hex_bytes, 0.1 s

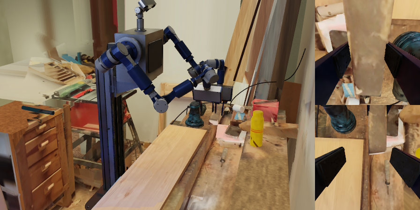R 289 634 1667, 16 88 45, 94 0 -34, 74. L 369 707 1803, -1 100 1, -94 -2 33, 49. Base. Camera 884, 0 34 94, 100 0 0

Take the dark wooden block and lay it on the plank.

79884B7C17F780B8052C79207FE7A78137FB803F0D8008017FC
